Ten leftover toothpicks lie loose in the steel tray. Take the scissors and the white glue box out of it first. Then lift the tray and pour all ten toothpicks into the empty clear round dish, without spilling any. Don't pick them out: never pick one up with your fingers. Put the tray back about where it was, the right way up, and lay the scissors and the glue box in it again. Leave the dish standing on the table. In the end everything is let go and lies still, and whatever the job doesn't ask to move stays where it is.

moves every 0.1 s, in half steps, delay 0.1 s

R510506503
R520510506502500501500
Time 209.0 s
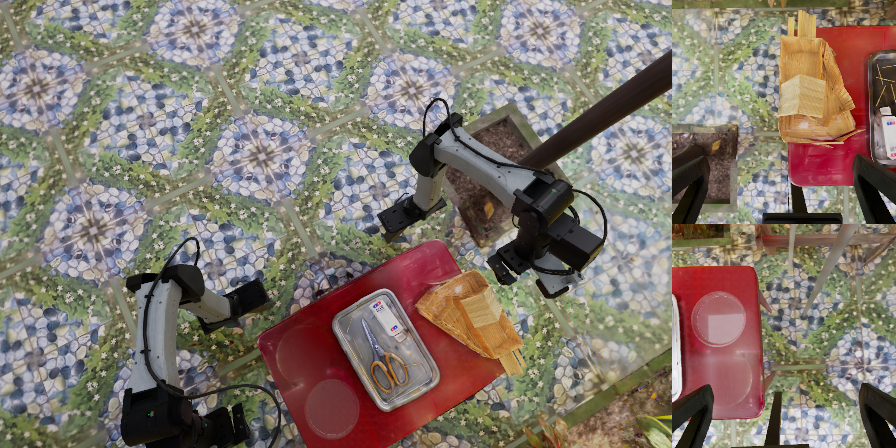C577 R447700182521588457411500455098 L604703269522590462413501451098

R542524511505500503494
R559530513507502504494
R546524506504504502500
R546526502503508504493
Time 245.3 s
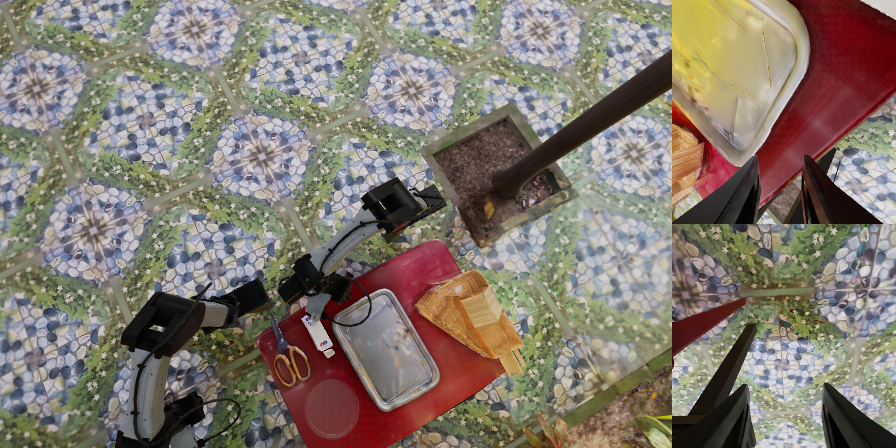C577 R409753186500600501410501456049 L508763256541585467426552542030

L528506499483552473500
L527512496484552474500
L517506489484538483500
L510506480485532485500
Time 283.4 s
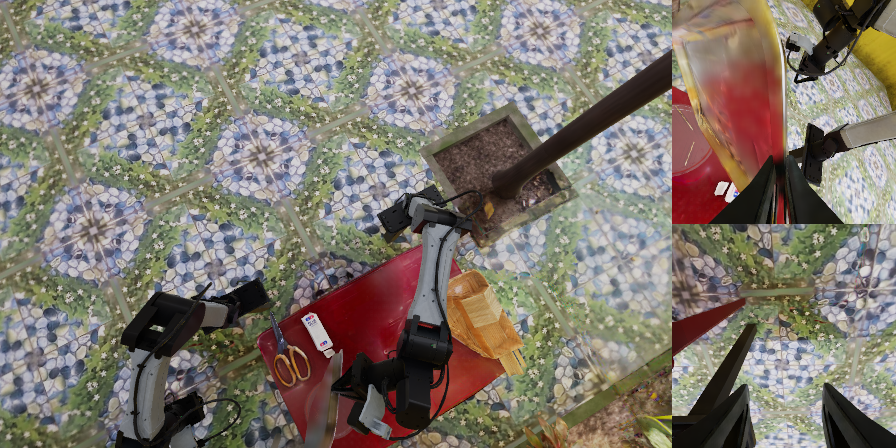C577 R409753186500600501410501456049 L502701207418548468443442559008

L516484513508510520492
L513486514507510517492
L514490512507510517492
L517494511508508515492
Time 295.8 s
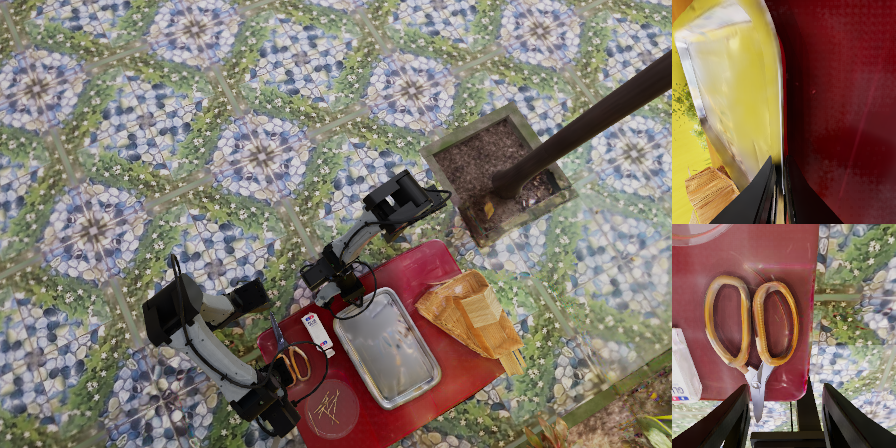C577 R462757206499600502412500452049 L519774249539566436467575557008

R526520507498508499500 L509508505499500493493
R520522506500508500500 L508506506501500494493
R513522505500506500500 L508506506501502494493
R512524506 L508506506501502494493
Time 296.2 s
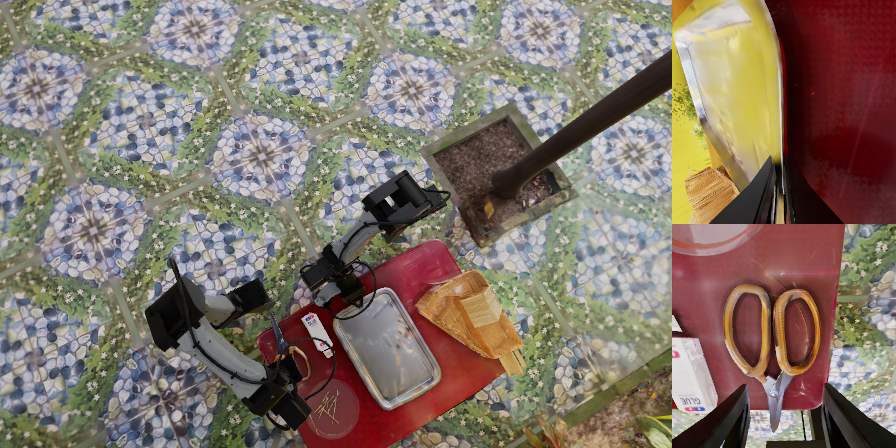C577 R467759207500600501411501455049 L519774249540566436467575557008

R512522506 L508506506501502494493
R512522506 L508506506501502494493
R511520506 L508506506501502494493
R506520505 L508504506
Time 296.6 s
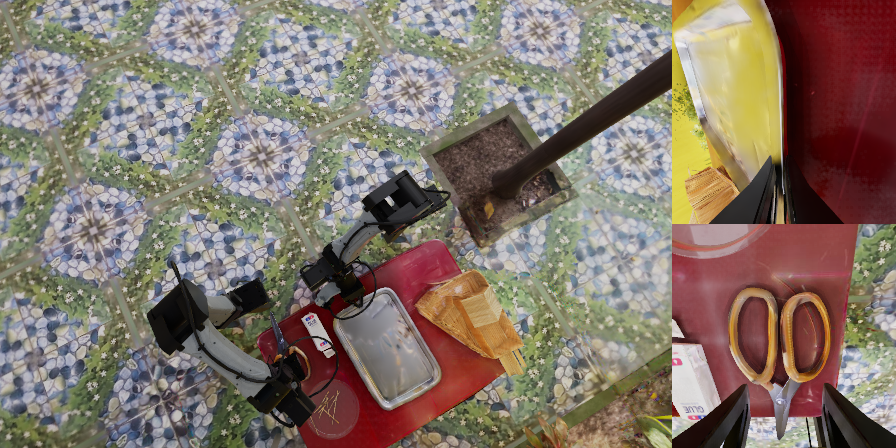C577 R468762208500600501411501455049 L519774249540566436467575557008

R504520505 L506504505
R503516504 L506502505500500496521
R501512503 L507502504500500496521
R501510503 L505502503500500496516
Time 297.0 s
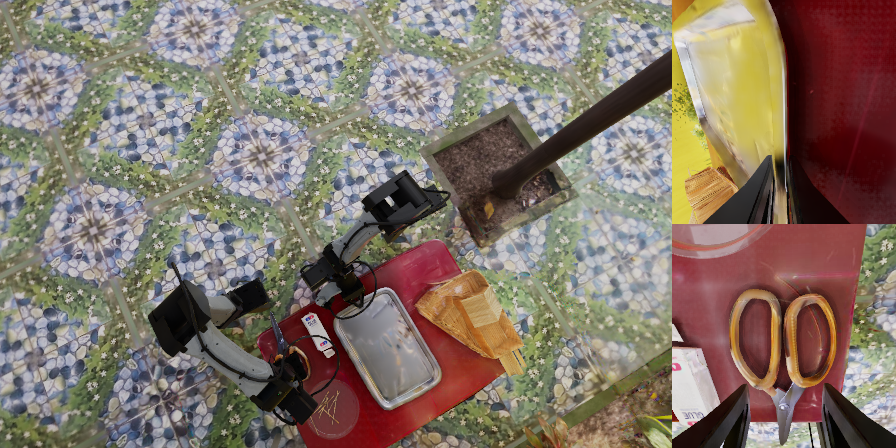C577 R469763208500600501410501456049 L519775250540566436467575557019

R501508503 L504500502
R500508504 L504500502
R500508504 L504500502
R500508504 L504500502
R500508504 L504498502
R500508504
R498508504
R498506504
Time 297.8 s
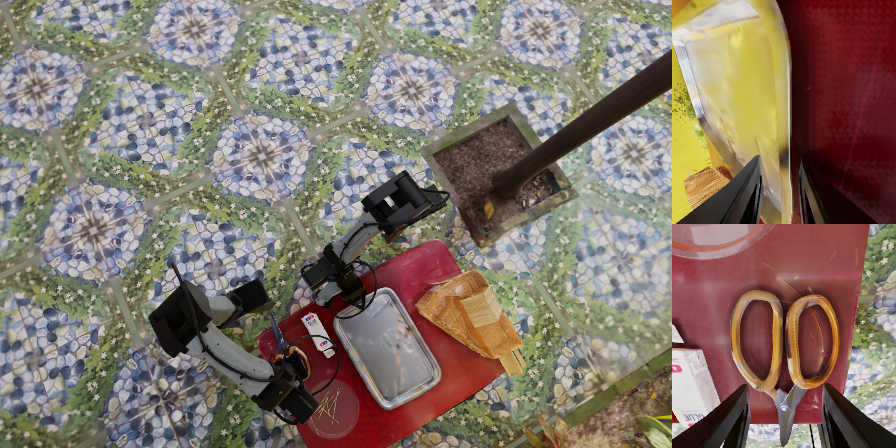C577 R469764209500600501410501456049 L520775250540566436468575557027

hold
hold
hold
hold
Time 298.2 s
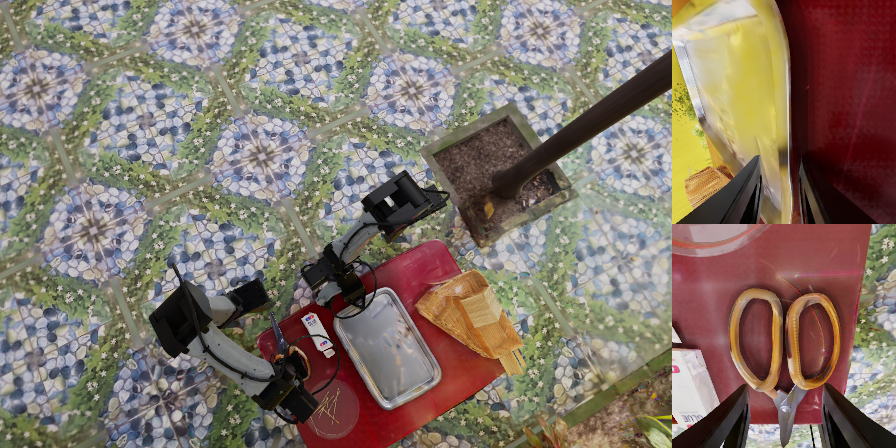C577 R469764209500600501410500456049 L520775250540566436468575557027

hold
hold
hold
hold
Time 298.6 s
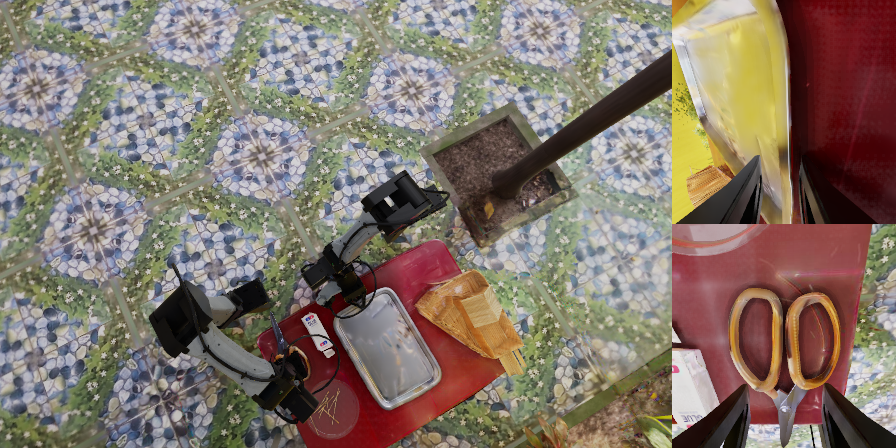C577 R469764209500600501410500456049 L520775250541565436469576557027

R499502497 L495496504
R499506497 L492494511
R499512497 L483482527
R502518496 L478470538
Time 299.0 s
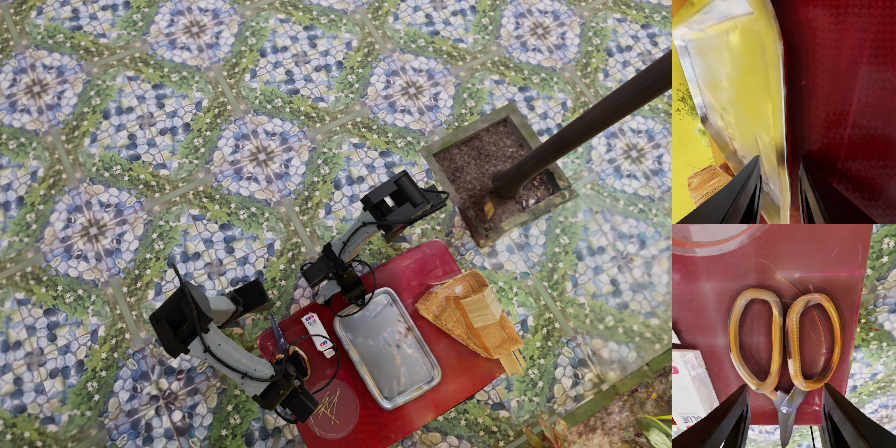C577 R469765209500600501410500456049 L519775251541565436470576557027

R503524495 L492446541
R504526493500498500500 L511424540498496504500
R504520493 L521426529498494504500
R504518493 L537426524498494504500
